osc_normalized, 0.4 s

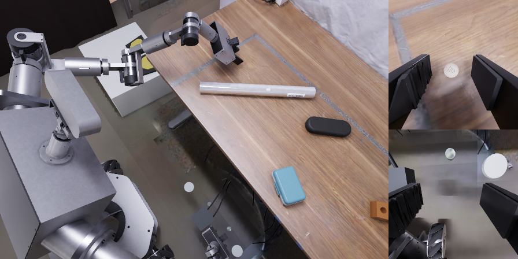R 481 -411 -457, 23 0 -97, -3 -100 0, 72. L 934 132 41, 59 -27 -76, -41 -91 0, 50. Base. Camera 396 -326 890, 22 31 -92, 82 -58 0

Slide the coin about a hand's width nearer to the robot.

[0.000, 0.000, 0.000, 0.000, 0.000, 0.000, -1.00, 0.018, 0.000, -0.016, 0.000, 0.000, 0.000, -0.33, 0.000, 0.000, 0.000]
